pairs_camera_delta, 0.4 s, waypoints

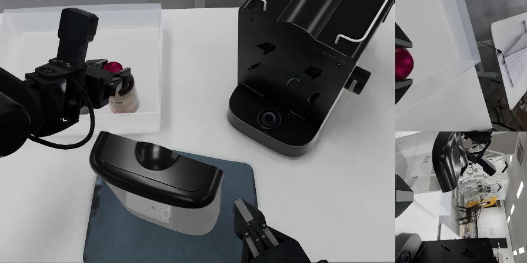R 65 118 683, -46 -75 47, 89 -38 25, 0. L -154 -111 849, 32 -33 89, 92 34 -20, 41. Camera 843, -4 -42 -90

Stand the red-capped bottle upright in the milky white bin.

R: position x=+0 y=+0 z=+0 rotation rx=+0.0 ry=+0.0 rz=-0.1 | L: position x=+1 y=-1 z=-1 rotation rx=+0.0 ry=-0.2 rz=-0.4 grip=+16
